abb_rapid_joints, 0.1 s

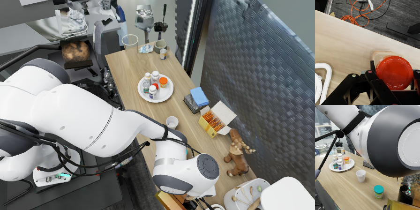R joints -18 20 -18 -116 -8 128 -53, 437 -353 65, -24 -10 -97, -39 92 0, 45. Camera 355 -364 873, 19 48 -85, 93 -37 0
MoveAbsJ [-17.7,20.2,-17.6,-116.4,-7.9,128.3,-52.8], vmax, fine, tool0;
g_MoveTo 44.9;

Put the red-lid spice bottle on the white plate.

MoveAbsJ [-16.5,16.1,-16.8,-117.3,-9.0,124.3,-51.0], vmax, fine, tool0;
g_MoveTo 4.5;
